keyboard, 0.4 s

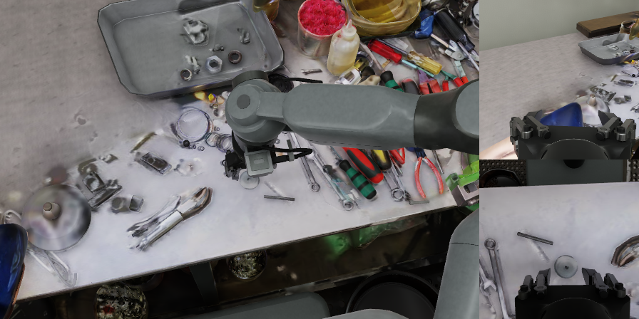R 21 1135 386, 0 100 0, -98 0 -20, 52. L -477 913 112, 13 56 82, 99 2 -17, 89. Camera 1166, 0 94 35, 100 0 0

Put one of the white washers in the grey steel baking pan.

R> f16 s1
